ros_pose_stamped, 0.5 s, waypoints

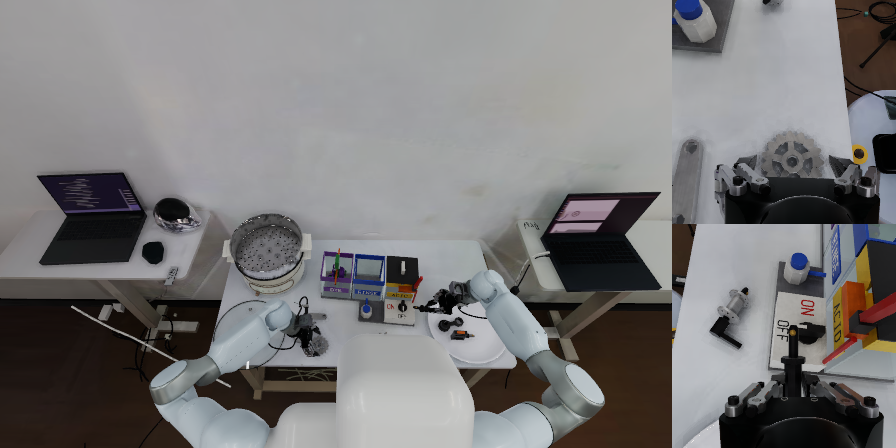R 517 -295 122, 14 47 -87, 99 -3 15, 20. L 418 117 16, 0 -43 -90, -100 1 0, 85. Camera -68 36 1339, 64 1 -77, 1 -100 -1
right_pose: {position: {x: 0.5173, y: -0.2952, z: 0.1221}, orientation: {x: -0.681, y: -0.687, z: -0.225, w: 0.118}}
right_gripper: {position: 0.0200}
left_pose: {position: {x: 0.4180, y: 0.1169, z: 0.0164}, orientation: {x: 0.686, y: -0.694, z: 0.154, w: 0.154}}
left_gripper: {position: 0.0850}

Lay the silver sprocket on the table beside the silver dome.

right_pose: {position: {x: 0.5635, y: -0.4226, z: 0.0639}, orientation: {x: -0.696, y: -0.704, z: -0.138, w: -0.027}}
right_gripper: {position: 0.0000}
left_pose: {position: {x: 0.4176, y: 0.1175, z: 0.0154}, orientation: {x: 0.685, y: -0.695, z: 0.153, w: 0.155}}
left_gripper: {position: 0.0859}
